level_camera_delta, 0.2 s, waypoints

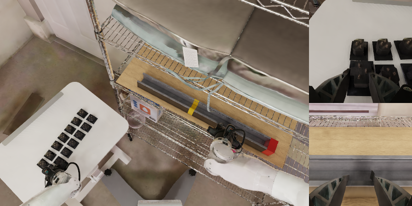R 339 968 333, 40 59 71, 87 1 -50, 40. L -496 1175 175, -61 71 36, 50 -1 87, 29. Camera 1206, 1 90 43, 100 -2 0

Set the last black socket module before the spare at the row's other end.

R500508494497501501499 L494532498499501501489
